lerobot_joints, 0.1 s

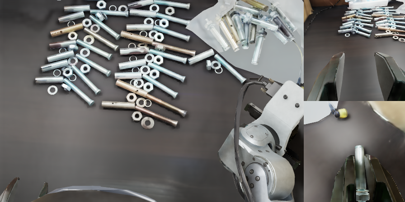R joints -29 -6 -1 1 45 45 -66, 307 -221 12, 47 -54 -70, -62 -76 17, 10. L joints 52 11 -5 -45 -5 -7 -6, 157 155 104, 95 -9 -29, -10 -99 -2, 35. Camera 85 -19 759, 31 3 -95, 9 -100 0
{"right_j1.pos": -29.5, "right_j2.pos": -5.6, "right_j3.pos": -0.8, "right_j4.pos": 1.3, "right_j5.pos": 44.8, "right_j6.pos": 45.2, "right_j7.pos": -66.0, "right_grip.pos": 13, "left_j1.pos": 52.3, "left_j2.pos": 11.5, "left_j3.pos": -5.4, "left_j4.pos": -44.8, "left_j5.pos": -5.1, "left_j6.pos": -6.6, "left_j7.pos": -6.1, "left_grip.pos": 43}

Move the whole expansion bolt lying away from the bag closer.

{"right_j1.pos": -29.3, "right_j2.pos": -5.4, "right_j3.pos": -2.0, "right_j4.pos": -2.2, "right_j5.pos": 46.9, "right_j6.pos": 48.5, "right_j7.pos": -68.5, "right_grip.pos": 0, "left_j1.pos": 52.3, "left_j2.pos": 11.5, "left_j3.pos": -5.4, "left_j4.pos": -44.8, "left_j5.pos": -5.1, "left_j6.pos": -6.6, "left_j7.pos": -6.1, "left_grip.pos": 42}
